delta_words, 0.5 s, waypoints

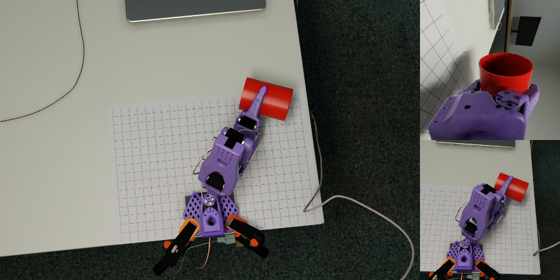R 109 1166 310, 46 23 86, 4 -97 24, 72. Camera 1219, 0 98 19, 100 0 0

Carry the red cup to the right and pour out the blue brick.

R right 7 down 3 near 5 tipnear 15 ccw 5 tipright 27 close 41
